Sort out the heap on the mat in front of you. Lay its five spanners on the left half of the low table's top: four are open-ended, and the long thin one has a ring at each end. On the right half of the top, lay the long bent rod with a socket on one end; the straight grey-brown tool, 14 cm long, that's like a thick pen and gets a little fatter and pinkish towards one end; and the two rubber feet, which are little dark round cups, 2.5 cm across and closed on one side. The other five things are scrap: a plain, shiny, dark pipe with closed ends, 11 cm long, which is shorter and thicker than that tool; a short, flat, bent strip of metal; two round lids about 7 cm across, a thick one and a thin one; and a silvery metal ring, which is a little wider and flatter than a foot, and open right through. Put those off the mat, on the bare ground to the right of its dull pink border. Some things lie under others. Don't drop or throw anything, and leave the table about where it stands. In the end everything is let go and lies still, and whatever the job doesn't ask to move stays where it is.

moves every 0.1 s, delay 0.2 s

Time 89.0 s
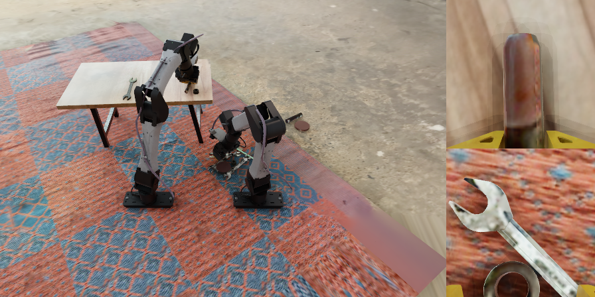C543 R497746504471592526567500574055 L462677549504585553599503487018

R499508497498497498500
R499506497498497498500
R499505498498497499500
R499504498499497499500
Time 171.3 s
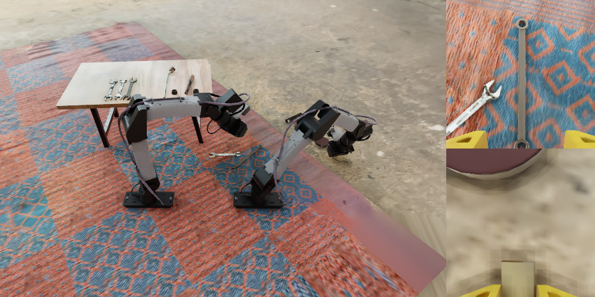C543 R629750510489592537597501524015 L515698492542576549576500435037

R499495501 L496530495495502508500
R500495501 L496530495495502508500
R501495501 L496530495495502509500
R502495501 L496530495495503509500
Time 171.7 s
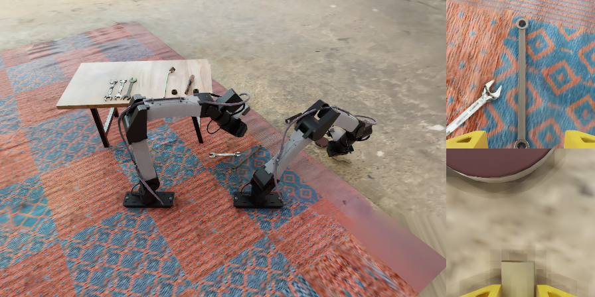C543 R628750510489592537597502525015 L515698492542576549576500435037

R502495501 L496526495496502507500
R502495501 L495522495497502506500
R502495501 L496520496497502506500
R502495501 L497518497497502505500
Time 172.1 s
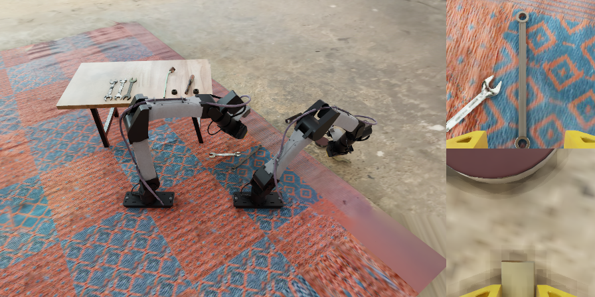C543 R628750510489592537597502525015 L515701491541578548576501435037

R502495501 L497516497497502505500
R502495500 L497516497497502505500
R503495500 L497516497497502505500
R503495500 L497516497497502505500
R503495500 L497516497497502505500
R503495500 L497516497498502505500
R503495500 L497513498498501504500
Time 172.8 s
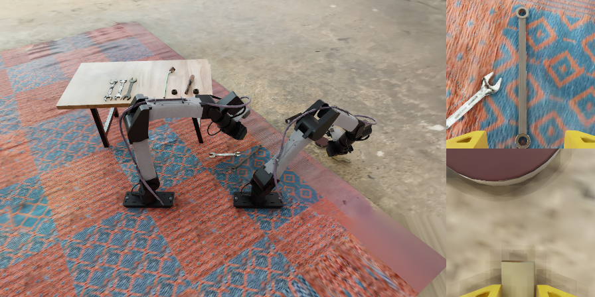C543 R627750510489592537597502525015 L515702491540579547575501434037

R503495500 L498507499
R503496500 L499504500
R503495500 L499503500
R503496500 L499503500
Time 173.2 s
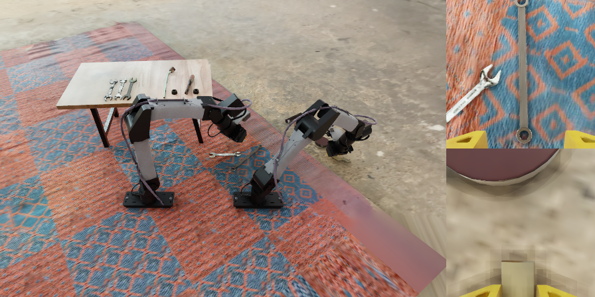C543 R627750511489592537597502525015 L515705490539580546574502433037

R503496500 L500514509500498501500
R503496500 L501525519500497501500
R503496500 L509549525499498503500
R503496500 L514565529498499504500
R503496500 L517575526498500504500
R503497500 L516576524498501504500
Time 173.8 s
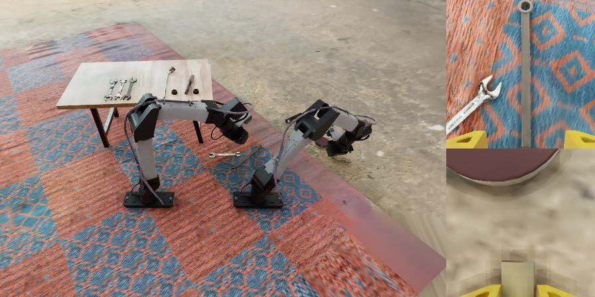C543 R628750511489592537597502525015 L519717497538580547576502435037

R502498500 L511565519498501504500
R502498500 L506554515498500503500
R502498500 L503541510
R502499500 L502533508
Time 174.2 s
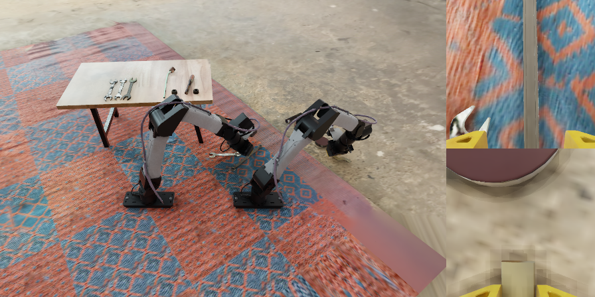C543 R628749511489592538597501525015 L524738503536582545575503434037

R502499500 L500526506
R502499500 L499522506
R502499500 L498517505
R502499500 L498514505
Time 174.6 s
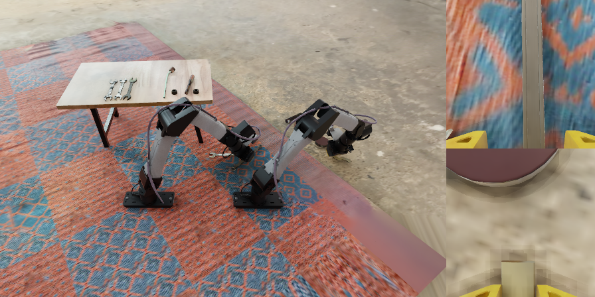C543 R628749511489592538597501525015 L526749505536582544575503434037

R502499500 L500511498500501501500
R501499501 L502510492499502501500
R501499501 L500510492
L498510495
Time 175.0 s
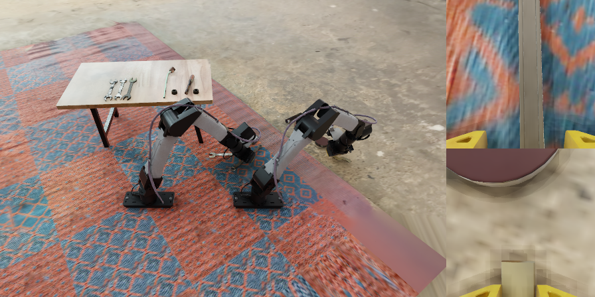C543 R628749511489592538597501525015 L527750506537581545574503433037

L498510495
R501499501 L498510495
R501499501 L498510495
R502499500 L498510496
R502499500 L498510496
R501499501 L497510496
R501499501 L497510496
L497510496
R502499500 L497510496
L497510496
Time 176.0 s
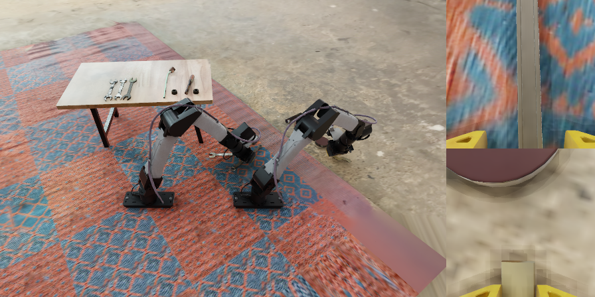C543 R628749511489592538597501525015 L527750506538581545574503433037

L497509496
L497509496
L497509496
L497509496
L497509496
L497509496
L497509496499501503463
L497509496499501503463
L496509497499500503487
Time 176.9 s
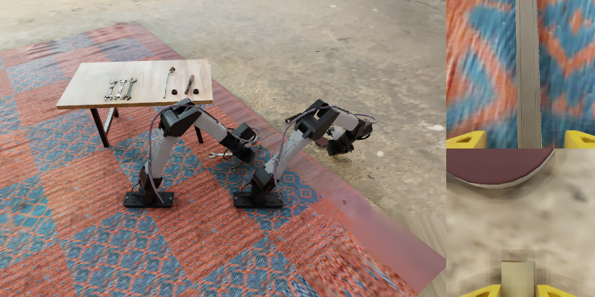C543 R628749511490592538597501525015 L528750506538580545574503433015

L495509497499500503491
L495509497499500503491
L495509497498500503491
L496509497498500503491
L496509497498500503491
L496509497498500503491
L496509497498500503491
L496509497498500503491
L496509497499500503491
L496509497499500503491
L495509497498500503491
L496509497498500503491
R500500500500500501515 L505484501500500499491
R499500500500500501515 L513458506502500496491
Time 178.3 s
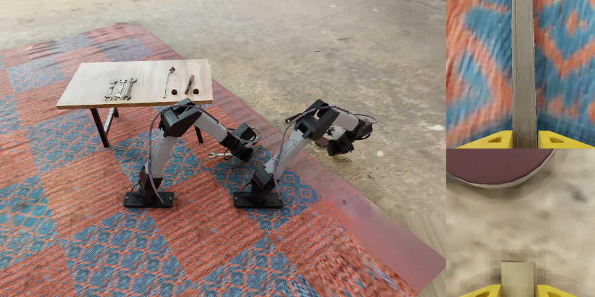C543 R628749511490592538597501525015 L528750505538580546574503433011

R499501500500500500509 L512438506503500495491
R498503500 L508422504503500493491
R507477496501501498500 L499398504506498490491
R517451494503502494500 L494378506509497487491
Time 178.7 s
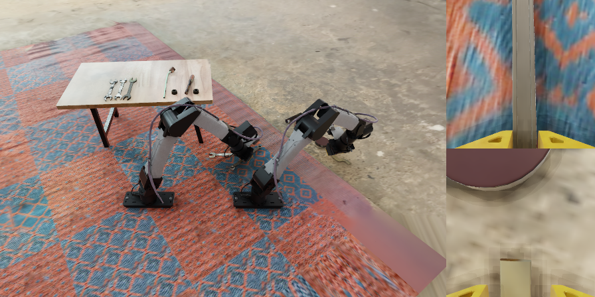C543 R629748511490592538597500525029 L525747503532585541574505432011

R509429489504502493515 L483370505510494485491
R498418482504502493514 L474373504510492485491
R474434475502502499507 L463382503509490487491
R460455473500501503500 L458387504509489487490
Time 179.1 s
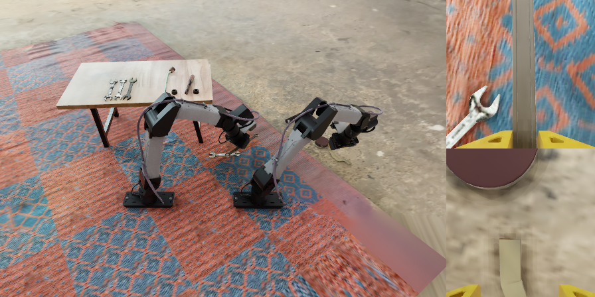C543 R629730508493592539597498524043 L518719500534584543574504433011

R461478476498501505500 L452391504509488487490
R470491481498501505500 L448394503509488488490
R484506493498499504500 L443400500508489488490
R490517501497498504500 L439407499507489487490
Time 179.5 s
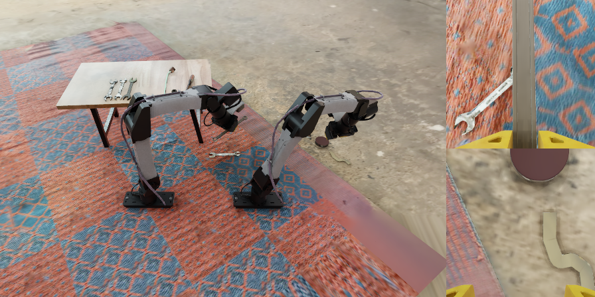C543 R619714502494591540597496524044 L503693496532583545579504438011

R492519502497498505500 L431418503507488488490
R494518499497499505500 L425427505507487490490
R494518499497499505500 L421440509508487492490
R495518499497500505500 L420449511508488494490
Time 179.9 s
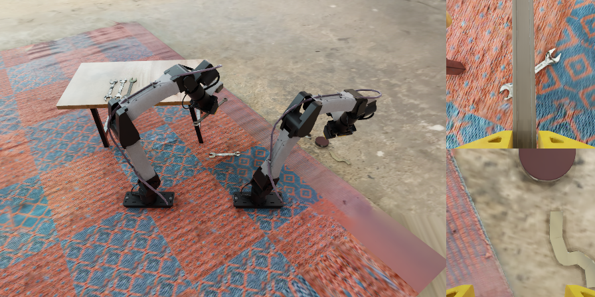C543 R618714502493591540597496524044 L484675496529582549585502448011

R495518499497500505500 L420458512509489497490
R495518499497500505500 L421462512509491498490
R495518499497500505500 L424471515508492500490
R495518499497500505500 L426477519507494501490
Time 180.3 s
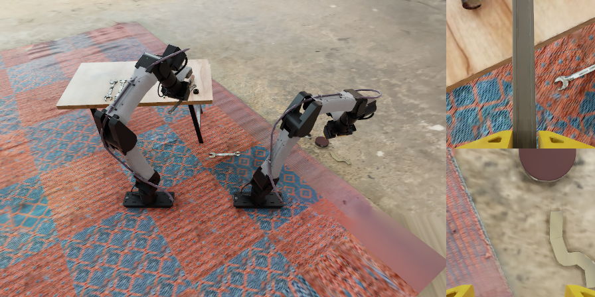C543 R618714502493591540597496525044 L456666503518582555594502466011

R495518499497500505500 L429479520507495501490
R495518498497500505500 L429481521507496502490
R496514498497500503500 L430480523508496502490
R498507499 L429478525509496503490
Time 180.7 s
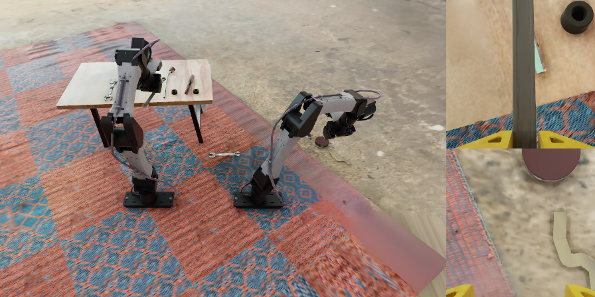C543 R617717502490592539597500525044 L424664512506582557599503486011

R500502500 L429478526510495504490
R501502499 L428479526510494504490
R501502498 L428481524509493504490
R501502498 L428482523507492503490
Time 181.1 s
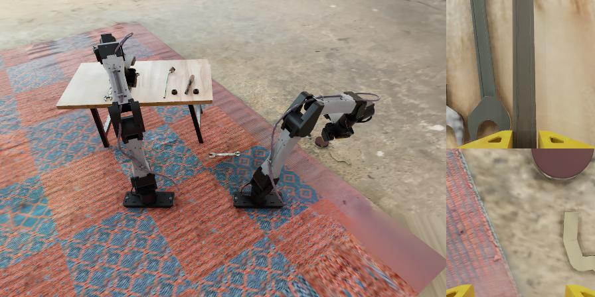C543 R616718502489592538597501525044 L397664521498582558600504498011

R501502498 L433490527506493505490
R501502498 L436498533506493507490
R501502498 L458503532506497507490
R501502499 L474502529505499506490
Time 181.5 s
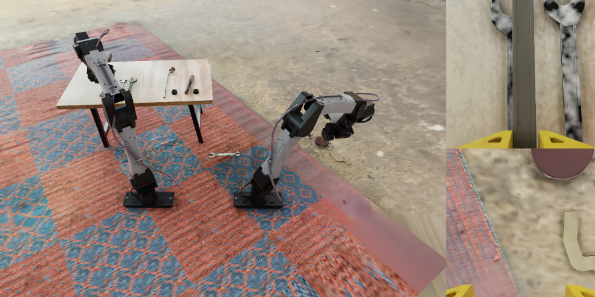C543 R616718502489592538597501525044 L376667530492581558600505507011

L488497519504500505507
L491492516505500505500
L494488512505500505500
L495485509505500505500
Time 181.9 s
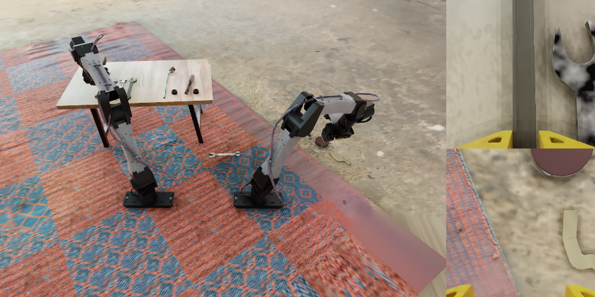C543 R616718502490592538597501525044 L366675540491582557600506508011

L495481505506499505500
L496479501506499505500
L500488499504500502500
L504499498501500498500
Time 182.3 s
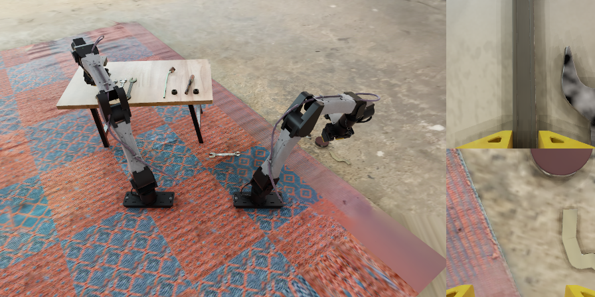C543 R616718502490592537597500525044 L365677543491582557600506507011

L505499497
L505495496
L505495496
L504495496
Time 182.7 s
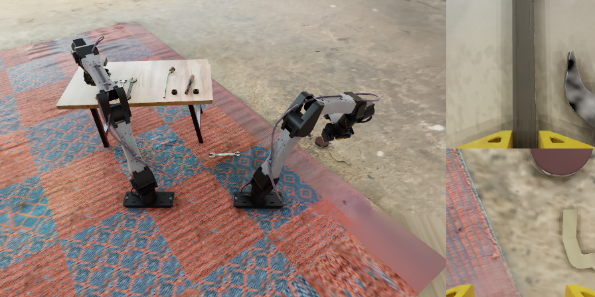C543 R616718502490592537597500525044 L365678544491582557600506507011

L504495496
L505495496
L504495496
L504495496
L505495496
L505495496
L505495496
L505495496501500499515
L504495496501500499515
L505495495501500499509
L505495495
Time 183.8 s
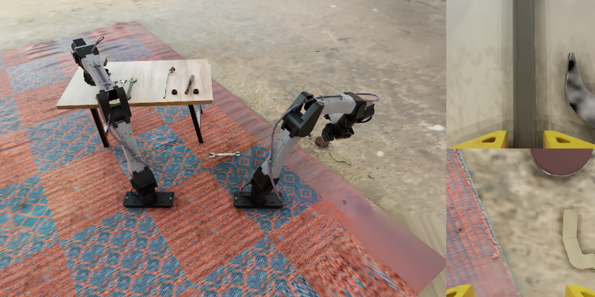C543 R616718502490592537597501525044 L365678544491581557600506507020

L505495495
L505495495
L505495495
L505495495
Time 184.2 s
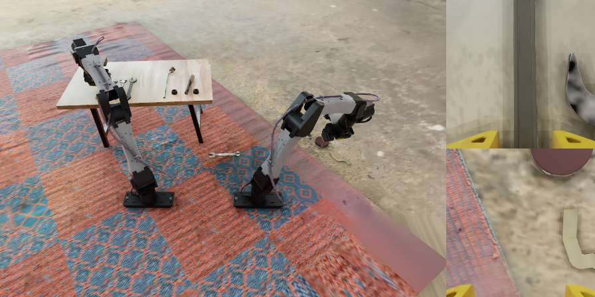C543 R616718502490592537597501525044 L365678544491581558600506507025

L508483482501499499500
L511470468502498499500
L520457454504498500524
L527445447507498502524
L541447442509499505512
L553456442510500508500
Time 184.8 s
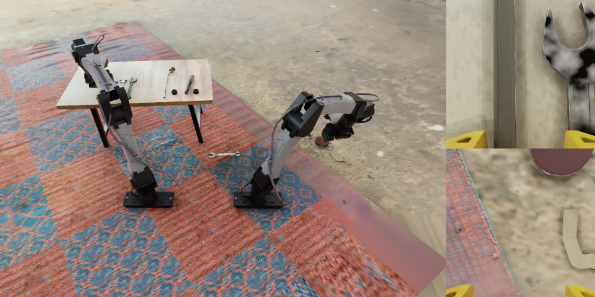C543 R616718502490592537597501525044 L371674534494584554600502508048

L561474443508502507500
L564488445506503505500
L563501451504505503500
L563509456504507503500
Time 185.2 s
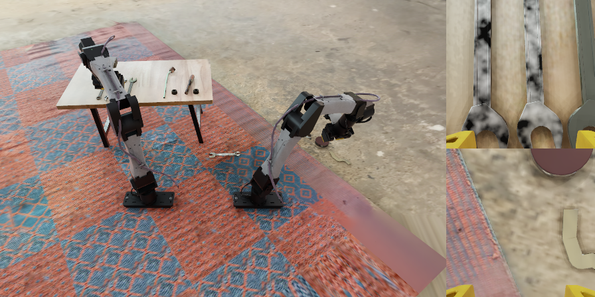C543 R616718502490592537597501525044 L392667515494580559600506503049

L564515464504511502500
L564518469504513502500
L563522477504516501500
L562526483504517500500
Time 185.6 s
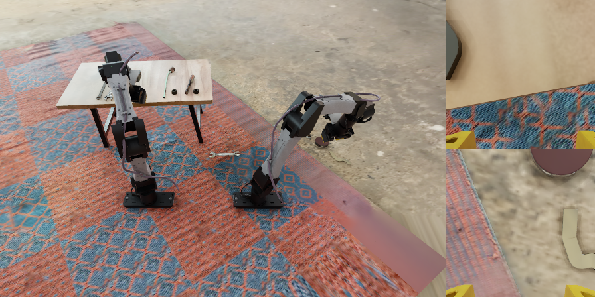C543 R616718502490592537597501525044 L414674504503580559599506487049

L562531490504519500500
L562533494503521500500
L564538497500523499500
L567542500498525498500
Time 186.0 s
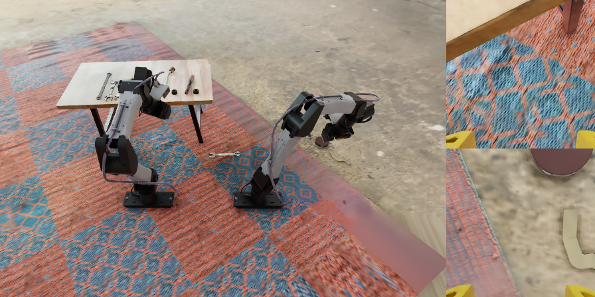C543 R616718502490592537597501525044 L442688499524579556589506454049

L568542500498526498500
L567542499498527499500
L561534497500526498500
L555528497501525498500
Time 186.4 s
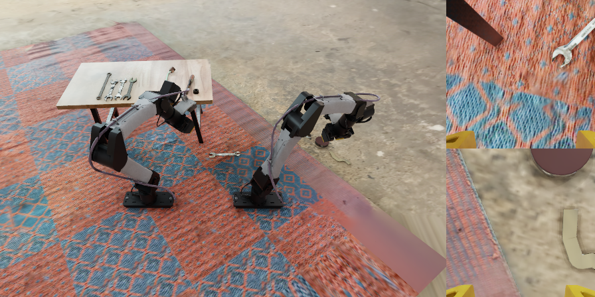C543 R616718502490592537597501525044 L466705500540581543570504428049

L541517497501519498500
L530509498502515498500
L517499500502508498500
L509494502503505497500
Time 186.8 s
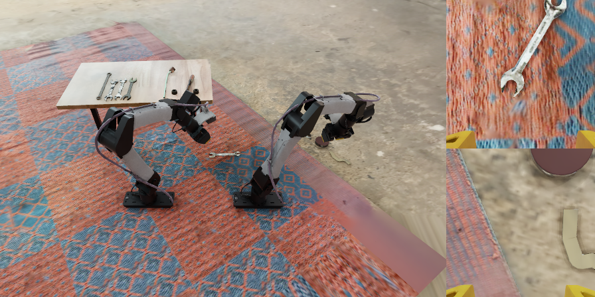C543 R616718502490592537597501525044 L482716500548582531552502414049

L505491503503502497500
L504490503503501497500
L503491503503501497500
L503491503503501497500
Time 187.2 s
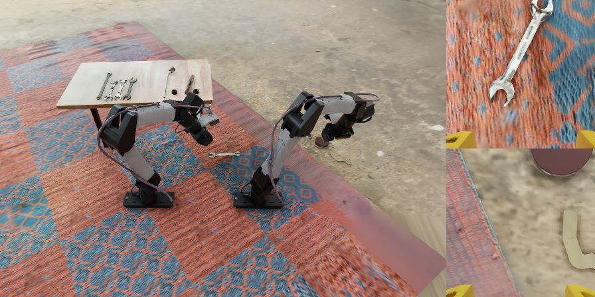C543 R616718502490592537597501525044 L483717499549582529549502413049

L503491503503501497500
L503490503503500497500
L503490504503500497500
L502490504503500498500
L502490504503500497500
L503490504503500497500
L502490503503500498500
L502490503503500498500
L503490504503500497500
L502490504503500497500
L502490504503500497500
L502490504503500498500
L502490504503500497500
L503489504503500497500
L502490504503500497500
L502490504503500497500
L502490504503500497500
L502490504503500497500
L503489504503500497500
L502490503502500498500
L502491502
L502491503
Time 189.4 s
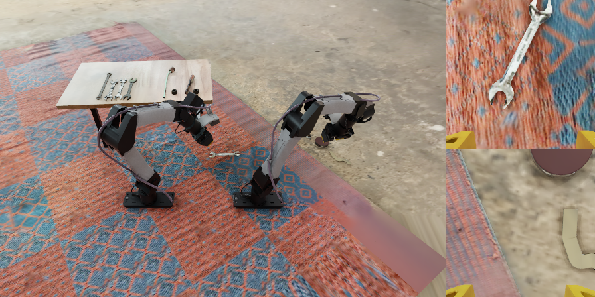C543 R616718502490592537597501525044 L484717499550582529548502412049

L508499508504499500500
L515507513506498502500
L538513523508497501500
L554517531509495500500
L555528531507494501500
L551532530506493501500
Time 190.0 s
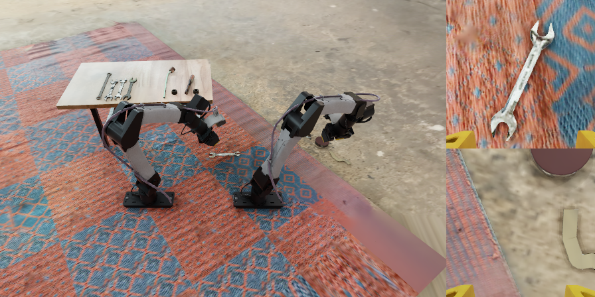C543 R616718502490592537597501525044 L496722504552579533545508411049

L529539521500493501500
L513545512496494501500
L500539511495494501500
L491537509495494502500
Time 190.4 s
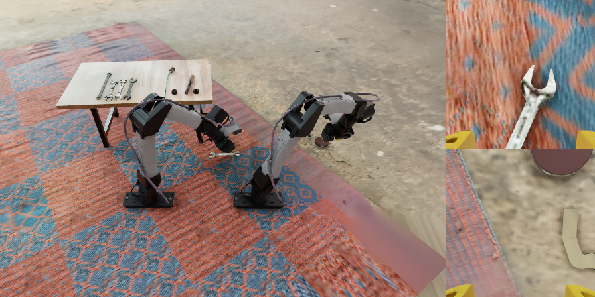C543 R616718502490592537597501525044 L508736509550579535546509412049

L492530507495495502500
L495521508496496500500
L500513507498497499500
L501509506498498498500
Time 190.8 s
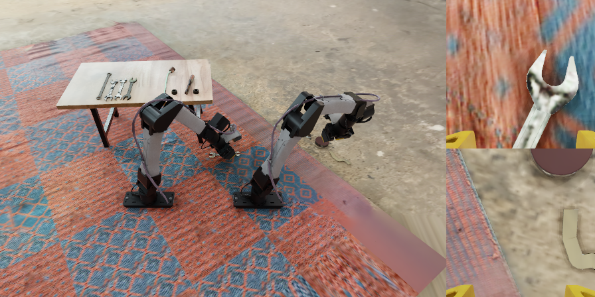C543 R616718502490592537597501525044 L507747510548582533549507413049

L503507500498499499500
L505505494498500499500
L504504495
L502504497
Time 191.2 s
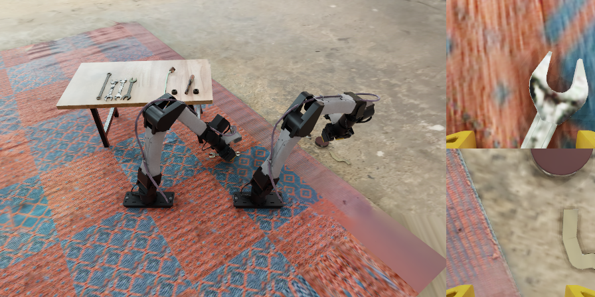C543 R616718502490592537597501525044 L508750511549581532549505413049

L501504498
L501504498
L501504498
L501504498
L501504498
L500504499
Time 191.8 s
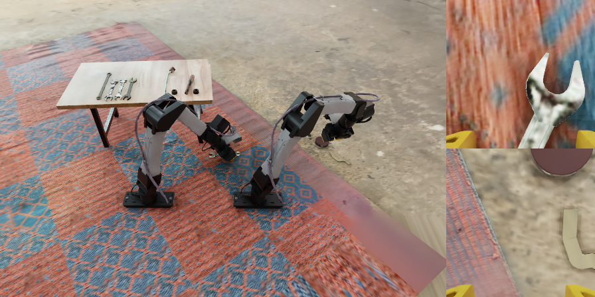C543 R616718502490592537597501525044 L508750511549581532549505413049

L500503499
L499503499
L499503499
L499503499
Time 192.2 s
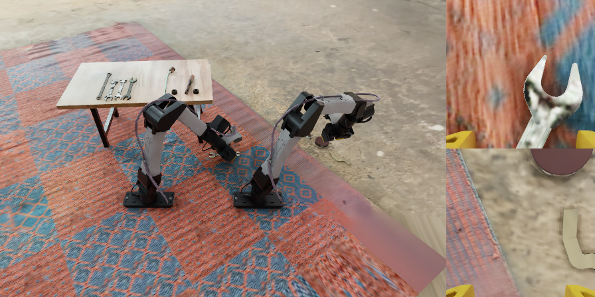C543 R616718502490592537597501525044 L508750511549581532550504413049

L499503499
L499503499
L499503499
L499503499
L500503499
L500503499
L500504499500501501481
L500505499500501501481
L498504501500500502480
L495504503501499502489
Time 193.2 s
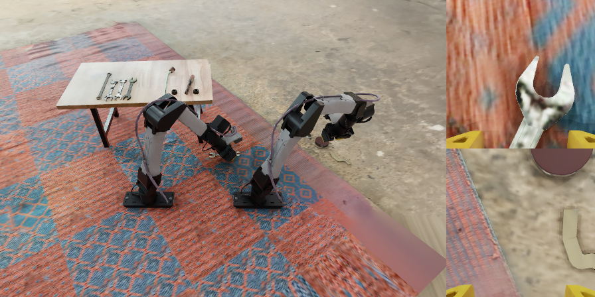C543 R616718502490592537597501525044 L509750510551581531548503413036

L495504503501499502495
L495505503501499503500
L495505503501499503500
L495505503501499503500
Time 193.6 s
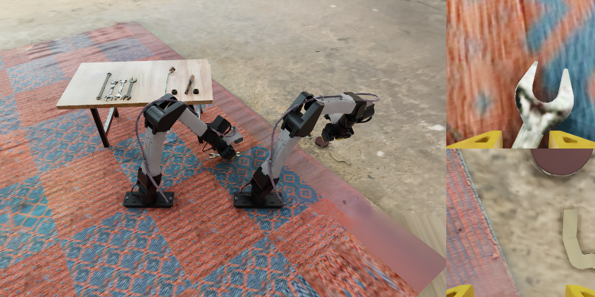C543 R616718502490592537597501525044 L510750510551580530548503412022

L495505503501499503493
L495505503501499503493
L494505503500499503495
L494505503500498503500
L494505503500498503500
L494505503500498503500
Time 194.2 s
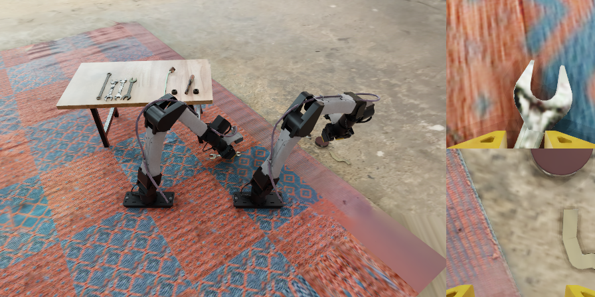C543 R616718502490592537597501525044 L510750510552580530548503412017

L494505503500498503493
L494505503500498503493
L494505503500498503494
L493505503500498503500
L493505503500498503500
L494505503500498503500
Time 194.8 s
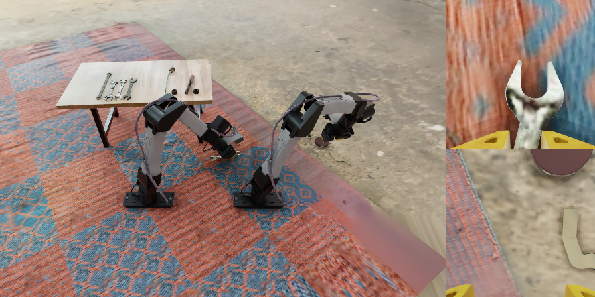C543 R616718502490592537597501525044 L510750510552580530548502412014

L494505503500498503487
L494505503500498503490
L493505503501498503491
L493505503501498503491
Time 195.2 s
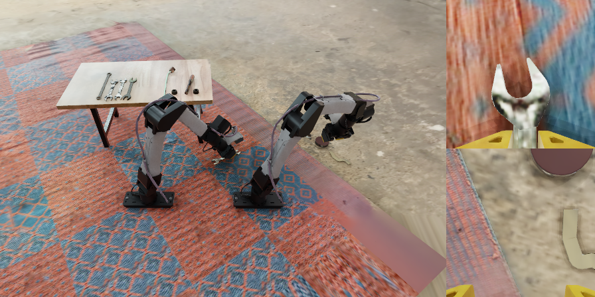C543 R616718502490592537597501525044 L511750510552580530547502412011

L493505503501498503491
L493504503500498503491
L493503503500498503491
L494503503501498503491
L494503502501498503491
L494503502501498503491
L493503503501498503491
L493503503501498503491
L493503503501498503491
L493503503501498503491
L493503503501498503491
L500478510507497502491
L507454517513495501491
L504434513517494502491
L502418508519495500491
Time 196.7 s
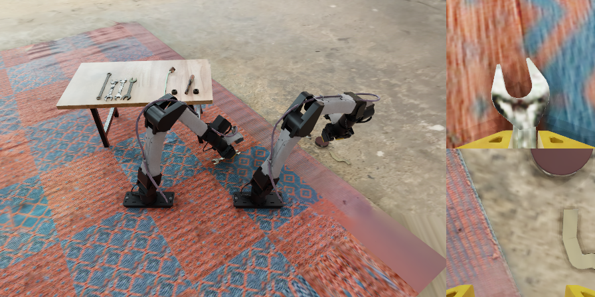C543 R616718502490592537597501525044 L510749509548582531548505412011

L478412505518491498491
L453415503515486497491
L437421499510483495491
L432430496507482493491
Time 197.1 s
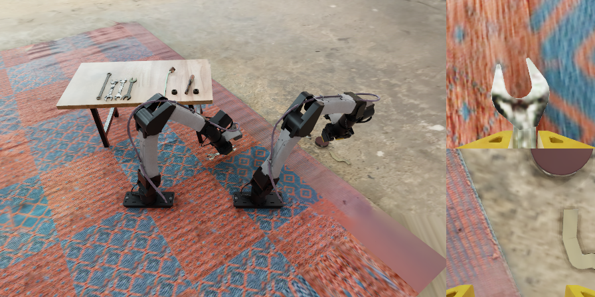C543 R616718502490592537597501525044 L501733505539583540551517416011

L441418499508483488491
L448406500509484484491
L446408499510484484491
L444410497511484484491
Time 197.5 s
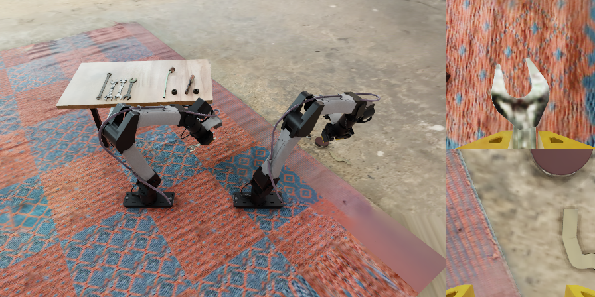C543 R616718502490592537597501525044 L477716500530583547566517427011

L439418492510485487491
L438423489510486489491
L439427490511488491491
L439429489512490493491
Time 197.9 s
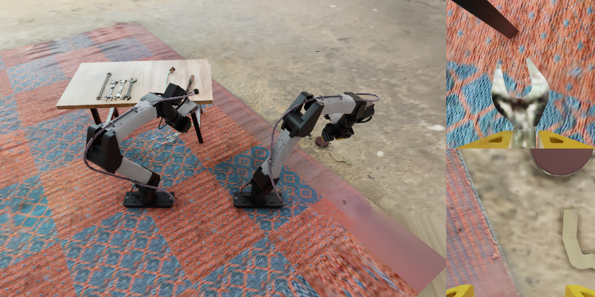C543 R616718502490592537597501525044 L454696498524581554582513445011

L443437492510492495491
L448444495509495497491
L449447498510497498491
L447448502511497500491
